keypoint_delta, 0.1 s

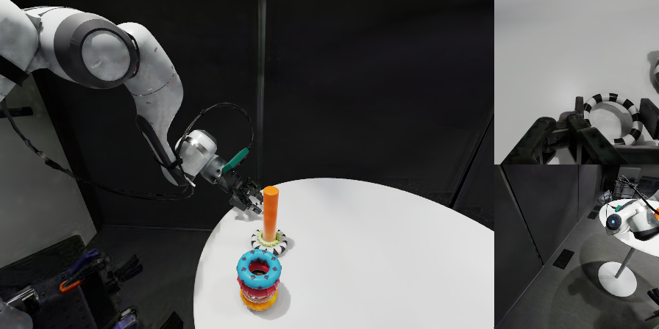R 43 507 649, 79 52 -33, -38 -1 -93, 58. Camera 542, -1 47 88, 100 1 0

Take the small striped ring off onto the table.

R502511504500493495511493512
